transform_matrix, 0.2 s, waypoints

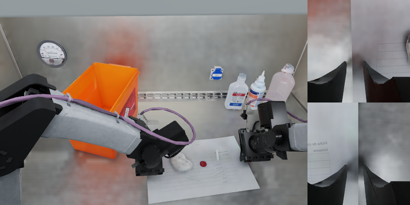R 277 -306 18, 57 4 -82, 7 -100 -1, 27. L 232 18 18, 57 5 -82, 7 -100 -2, 27. Camera -143 1 593, 78 0 -63, 0 -100 0
right matrix: 0.820 0.068 0.568 0.277 0.051 -0.998 0.045 -0.306 0.570 -0.007 -0.821 0.018; gripper: 0.027
left matrix: 0.818 0.070 0.570 0.232 0.048 -0.997 0.053 0.018 0.573 -0.016 -0.820 0.018; gripper: 0.027

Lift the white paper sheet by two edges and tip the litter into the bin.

right matrix: 0.827 0.071 0.558 0.276 0.057 -0.997 0.042 -0.307 0.559 -0.003 -0.829 0.016; gripper: 0.026
left matrix: 0.823 0.071 0.564 0.231 0.046 -0.997 0.058 0.020 0.567 -0.022 -0.824 0.016; gripper: 0.026
